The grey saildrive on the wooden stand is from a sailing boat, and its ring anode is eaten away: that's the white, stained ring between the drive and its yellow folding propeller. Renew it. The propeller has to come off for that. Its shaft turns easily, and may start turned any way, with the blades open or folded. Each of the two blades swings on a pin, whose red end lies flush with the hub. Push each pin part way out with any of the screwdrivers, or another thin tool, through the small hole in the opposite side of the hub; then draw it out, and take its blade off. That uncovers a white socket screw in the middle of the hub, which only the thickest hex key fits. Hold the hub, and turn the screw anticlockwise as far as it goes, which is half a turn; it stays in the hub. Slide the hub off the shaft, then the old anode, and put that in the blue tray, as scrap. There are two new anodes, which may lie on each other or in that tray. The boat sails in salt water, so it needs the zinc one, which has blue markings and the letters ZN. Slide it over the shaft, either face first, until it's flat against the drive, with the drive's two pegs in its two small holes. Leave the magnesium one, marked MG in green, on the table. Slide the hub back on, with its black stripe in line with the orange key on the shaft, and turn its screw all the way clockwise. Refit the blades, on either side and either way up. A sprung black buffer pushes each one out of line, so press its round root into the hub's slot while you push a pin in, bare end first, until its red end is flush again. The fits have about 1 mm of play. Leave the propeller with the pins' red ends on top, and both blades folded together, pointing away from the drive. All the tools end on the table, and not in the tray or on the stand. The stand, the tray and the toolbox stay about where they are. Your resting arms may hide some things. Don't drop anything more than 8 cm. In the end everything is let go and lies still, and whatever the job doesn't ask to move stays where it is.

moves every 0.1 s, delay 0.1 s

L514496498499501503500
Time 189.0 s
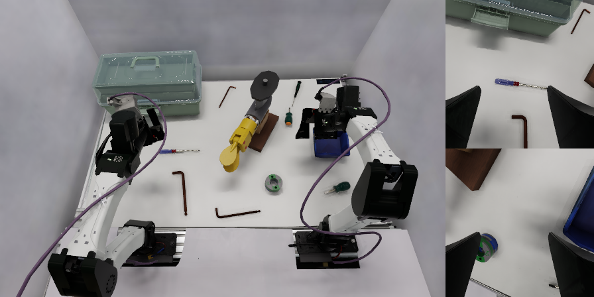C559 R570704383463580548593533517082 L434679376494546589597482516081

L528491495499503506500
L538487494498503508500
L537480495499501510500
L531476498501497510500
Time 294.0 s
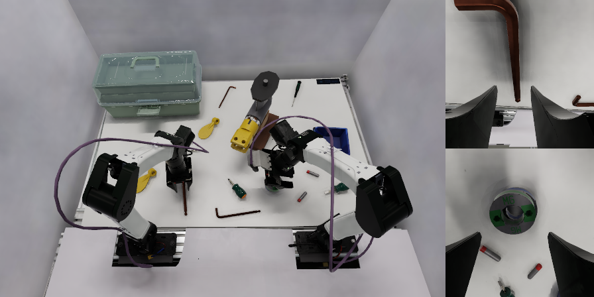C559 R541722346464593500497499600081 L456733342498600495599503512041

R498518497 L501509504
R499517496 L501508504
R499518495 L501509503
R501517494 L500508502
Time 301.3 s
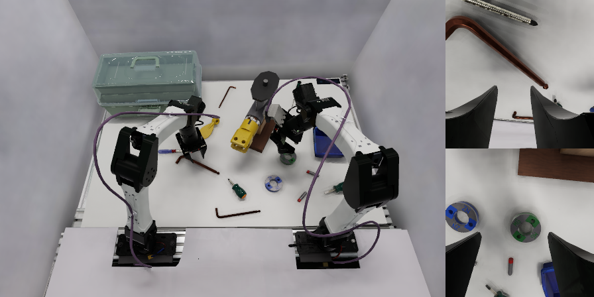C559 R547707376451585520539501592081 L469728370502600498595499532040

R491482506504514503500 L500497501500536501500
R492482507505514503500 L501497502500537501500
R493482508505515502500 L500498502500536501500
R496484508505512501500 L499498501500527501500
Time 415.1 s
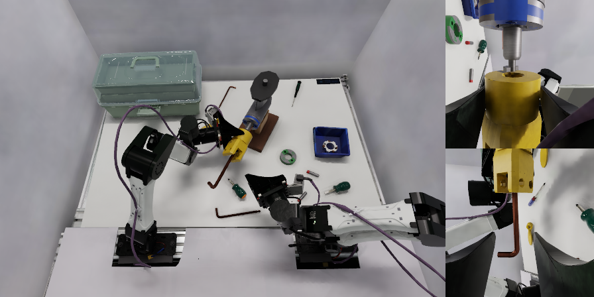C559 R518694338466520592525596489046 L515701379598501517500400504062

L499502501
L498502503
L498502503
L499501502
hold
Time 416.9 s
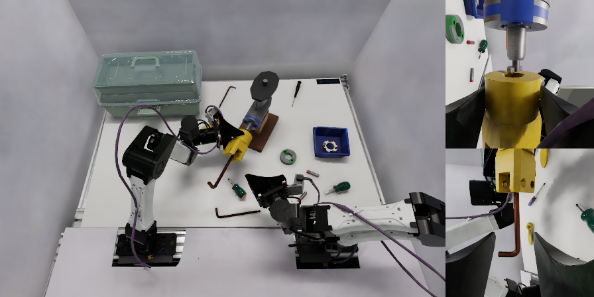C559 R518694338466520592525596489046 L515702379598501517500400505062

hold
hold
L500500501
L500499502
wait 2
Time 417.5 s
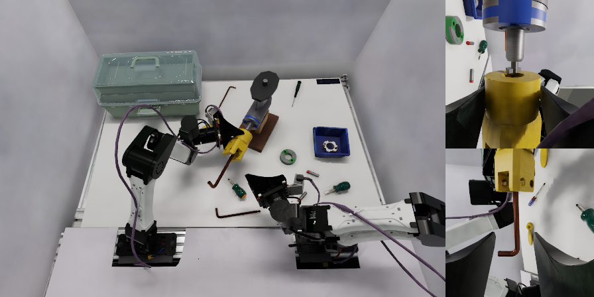C559 R518694338466520592525596489046 L515701380598501518500400505062

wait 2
L501501501
L502501502
L502500502
L502501502
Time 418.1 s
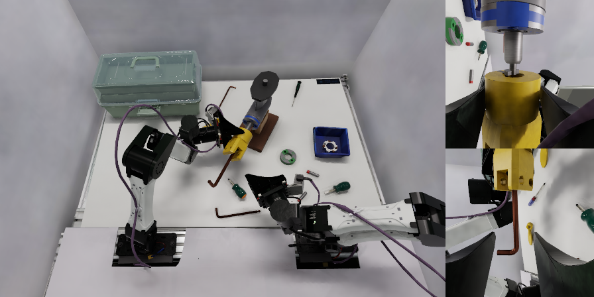C559 R518694338466520592525596489046 L515701380598501518500400505062

L501503500
L501502500
L502502503
L503502506
L503502507500499500490
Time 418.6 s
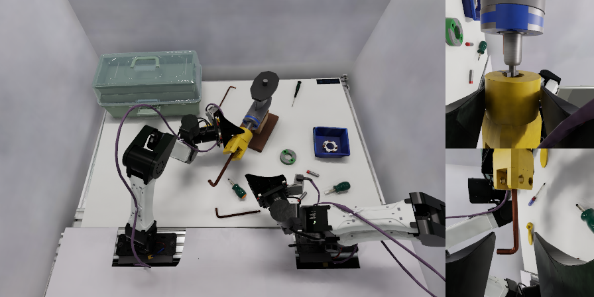C559 R518694338466520592525596489046 L515701381599501517500400505062

L502501505
L501501503
L500501502
L500501502
L501500505
L502500508500497500490
L503500508
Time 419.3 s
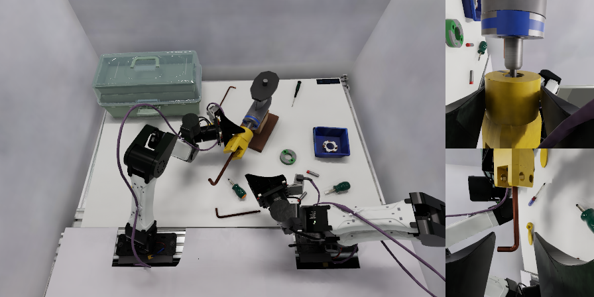C559 R518694338466520592525596489046 L516701382599501516500400505062

L502500507
L501500506
L501500505
L501500505
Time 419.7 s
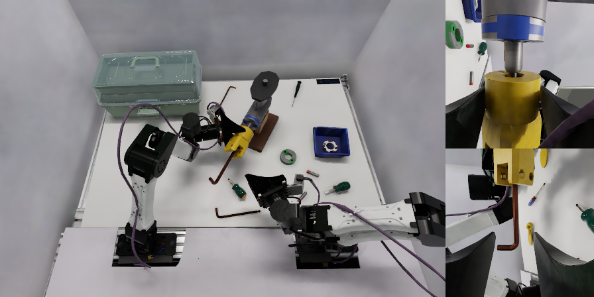C559 R518694338466520592525596489046 L516701382599501516500400505062

L503500507
L504500509
L504500507
L502500504
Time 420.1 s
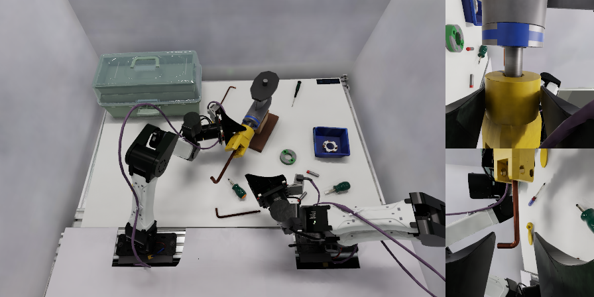C559 R518694338466520592525596489046 L517701384598501518500400505062

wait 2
L501500504
L502500507
L503499509500498500490
L502499510
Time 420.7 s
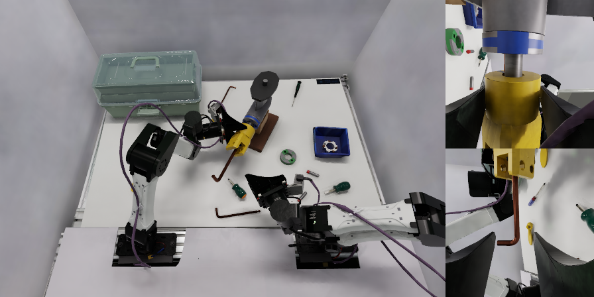C559 R518694338466520592525596489046 L518701386598501519500400505062

L502499509500497500490
L502499510
L502498513501497500490
L503498515501496500490
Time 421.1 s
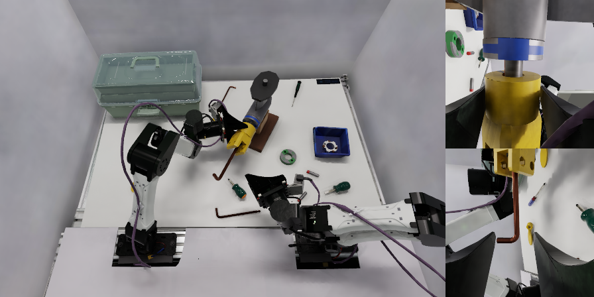C559 R518694338466520592525596489046 L518702386598501518501400505062

L504498518501495500490
L504498518501494500490
L504498520500493500490
L502498516500494500490
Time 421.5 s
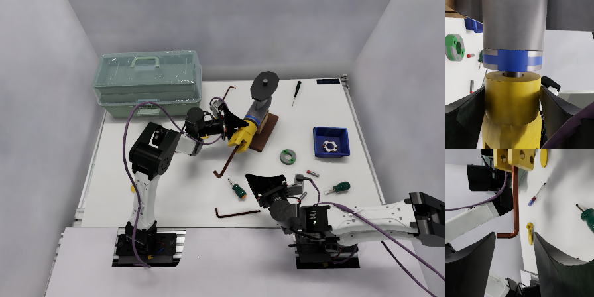C559 R518694338466520592525596489046 L520701389598502519501400505062

L501498515501495500490
L501498516501495499490
L501498515501495499490
L500497514501495499490
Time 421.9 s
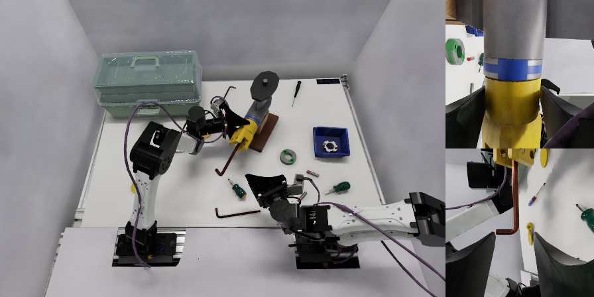C559 R518694338466520592525596489046 L520701390598502518501400505062

L500497513501494499490
L500497513501494499490
L500497513501494499490
L500497513501494499490
L500497513501494499490
L500497513501494499490
L500497513501494499490
L500498513501494499490
L500497513501494499490
L500498513501494499490
L500497513501494499490
L500497513501494499506
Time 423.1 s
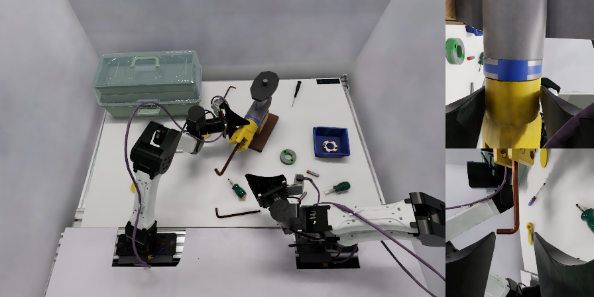C559 R518694338466520592525596489046 L520701390598501518501400505062

L500497513501494499500
L500497513501494499500
L500497513501494499500
L500497513501494499500
L501491511503494499500
L503485509505495499500
L502486508509496506500
L502487506513496513500
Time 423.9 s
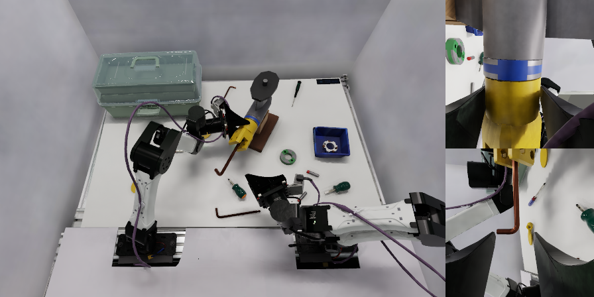C559 R518694338466520592525596489046 L520701390598502518501400504062

R496502514 L501487506514495517500
R491503528499501500500 L501487507515495519500
R487504536 L501487508515495518500
R481505538 L501487507516495519500
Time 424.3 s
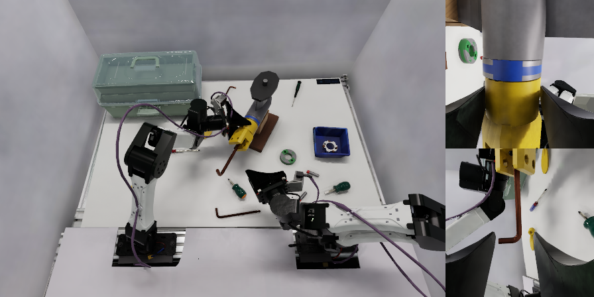C559 R519696345471521593526596486046 L521702390597516517517402496062

R476500536500495502500 L501487507518494520500
R479493528501494505500 L500487508517494517500
R478492527502494505500 L500486508518495518500
R479494525502494505500 L501485507518495518500
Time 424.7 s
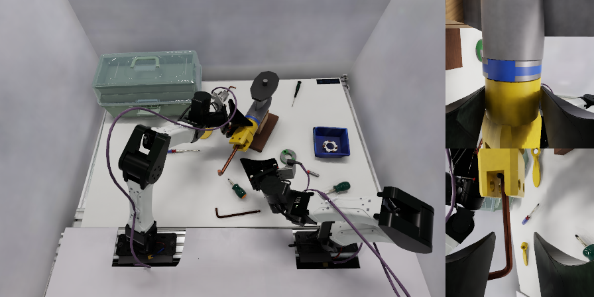C559 R515699355472524593528595484046 L520702390594529519531406488062

R482495523502495504500 L501485507517496516500
R486494513502495503500 L501485507519495518500
R490491504502495504500 L501484508520496520500
R493490501502496503500 L501484508521496523500
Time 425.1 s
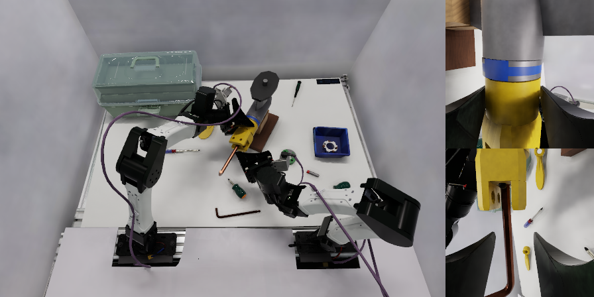C559 R511700361469523592527595485046 L520702390587544523549415479062

R495493501502497502500 L501486508522496524500
R494494508502498502500 L502490509521497524500
R492494513502498502500 L502493509519497522500
R491496515502498502500 L502495509517498518500
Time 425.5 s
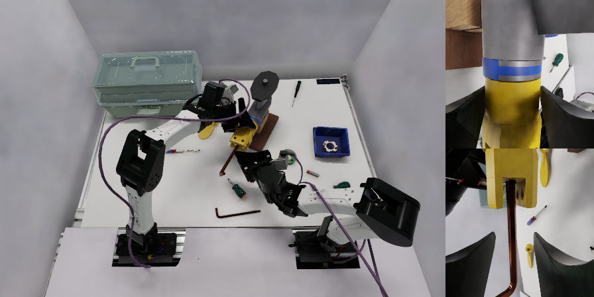C559 R510699362468522592526595486046 L520702390575559529566431471063

R492498512501498502500 L503494509515498514500
R493498510501498502500 L503494509513499511500
R494497509 L503494509513499510500
R494497510 L504493509512499509500
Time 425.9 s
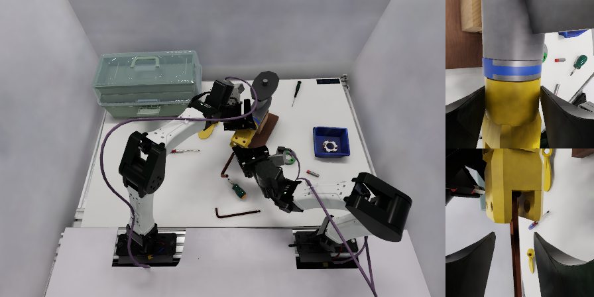C559 R509699367468522592526596486046 L519703390563568536577447465063

R494498509 L504493509511500508500
R496500506 L503493509508499504500
R498501502 L503493510506499500500
L505493509505499497500
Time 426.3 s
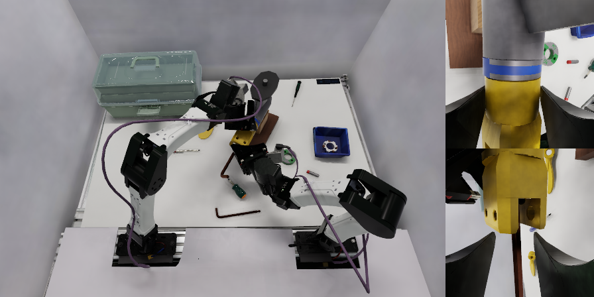C559 R508699368468522592525596486046 L519703391558572540581455463063

L505493508504500497500
L505493508504500497500
R500502500 L505493508504500497500
R501503500 L505493508504500497500
